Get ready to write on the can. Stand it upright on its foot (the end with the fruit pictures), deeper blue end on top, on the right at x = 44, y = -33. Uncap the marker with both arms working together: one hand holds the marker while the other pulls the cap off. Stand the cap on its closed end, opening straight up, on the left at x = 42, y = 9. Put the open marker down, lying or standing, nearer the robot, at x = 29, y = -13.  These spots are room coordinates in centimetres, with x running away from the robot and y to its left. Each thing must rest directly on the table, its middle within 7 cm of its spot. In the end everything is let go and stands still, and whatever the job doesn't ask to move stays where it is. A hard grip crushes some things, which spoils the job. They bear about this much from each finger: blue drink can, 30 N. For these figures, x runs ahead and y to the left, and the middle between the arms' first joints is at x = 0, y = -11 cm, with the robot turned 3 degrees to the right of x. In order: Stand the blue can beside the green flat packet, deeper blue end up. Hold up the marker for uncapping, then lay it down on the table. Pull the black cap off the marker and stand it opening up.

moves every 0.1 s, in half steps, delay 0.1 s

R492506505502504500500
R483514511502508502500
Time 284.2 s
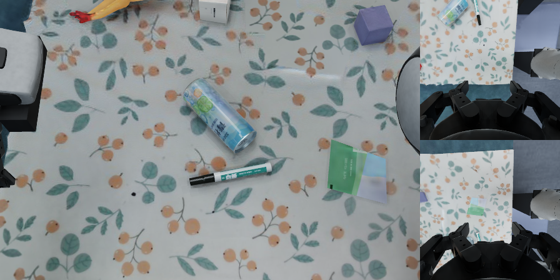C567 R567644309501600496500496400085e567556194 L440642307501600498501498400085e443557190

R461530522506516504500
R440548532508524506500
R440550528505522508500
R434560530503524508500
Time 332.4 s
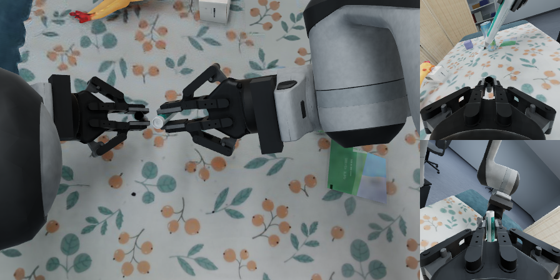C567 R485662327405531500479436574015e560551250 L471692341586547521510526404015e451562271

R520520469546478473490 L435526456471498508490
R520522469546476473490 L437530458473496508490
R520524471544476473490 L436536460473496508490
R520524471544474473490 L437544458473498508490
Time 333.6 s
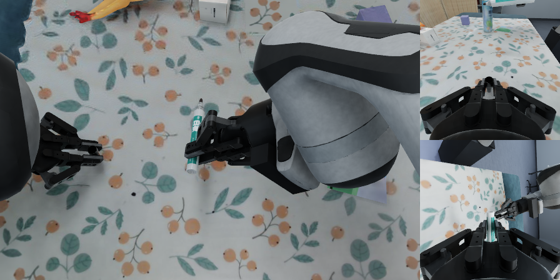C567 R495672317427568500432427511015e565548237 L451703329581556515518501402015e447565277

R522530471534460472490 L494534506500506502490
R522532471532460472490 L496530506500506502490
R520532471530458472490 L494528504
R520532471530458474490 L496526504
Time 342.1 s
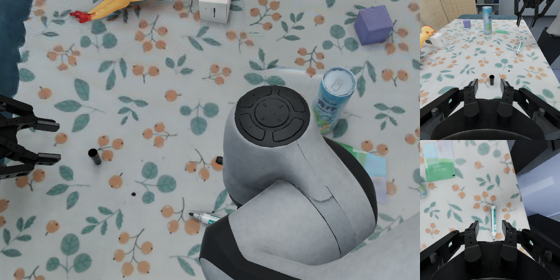C567 R516687301502600501471502404047e564548228 L436690330580558514515503401047e441560270

R495492482496498504500 L499482484494500498500
R495494482496498504500 L499484484494500498500
R495494482496498504500 L499484484494500498500
R495494482496498504500 L499484484494500498500
R495494482496498504500 L499484484494500498500
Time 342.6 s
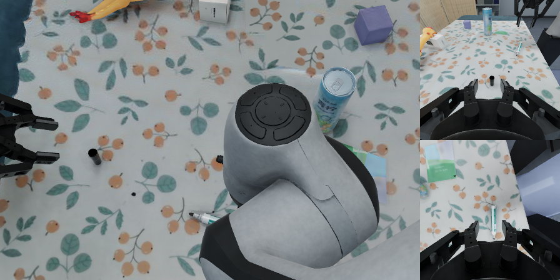C567 R516686301502600501471502404047e565548226 L436689330580558513515502401047e441560269

R495492484 L499482488
R497492488 L498484494
R499494492 L500488498
R500496494 L502494500
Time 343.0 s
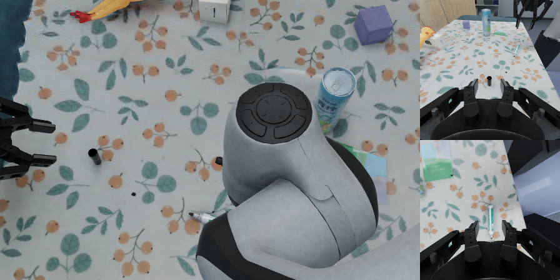C567 R515686299501600499471500404047e565548226 L436688328581558512515500401047e439559267

R500498494 L504500500
R500498494 L504502500
R500500494
R502498494
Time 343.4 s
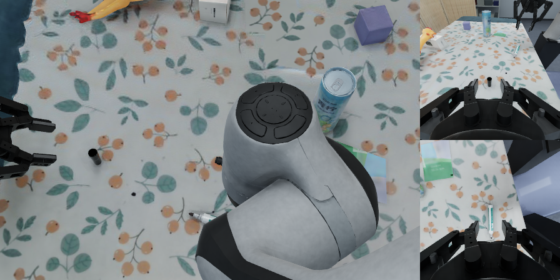C567 R515686299501600499471500404047e566548225 L436687328581557512515500401047e439558266

R502498496
R502498496
hold
hold
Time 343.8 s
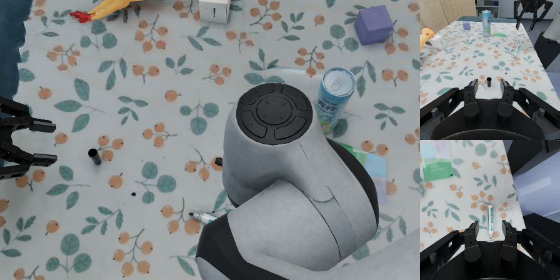C567 R515685299501600499471500404047e566548225 L436687328581557512515500401047e439558266

hold
hold
hold
hold
hold
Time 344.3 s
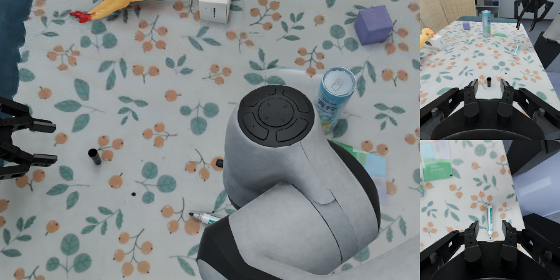C567 R515685298500600499472500404047e566548224 L436687328581557512515500401047e439558266

hold
hold
hold
hold
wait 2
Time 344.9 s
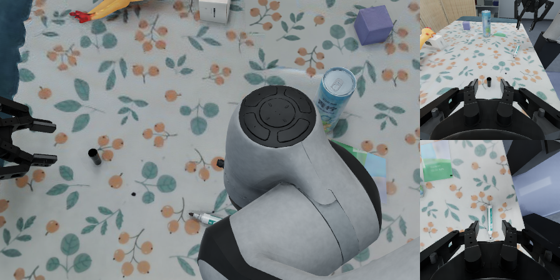C567 R515685298500600500472500404047e566548224 L436687328581557512515500401047e439558266

hold
hold
hold
hold
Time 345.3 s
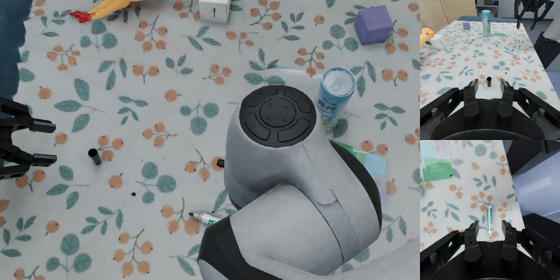C567 R515685298500600500472500404047e566548224 L436687328581557512515500401047e439558266

hold
hold
hold
hold
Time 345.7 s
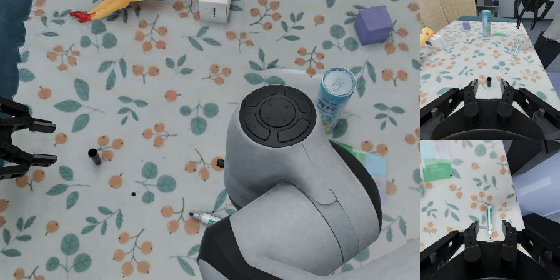C567 R515685298500600500472500404047e566548224 L436687328581557512515500401047e439558266

done
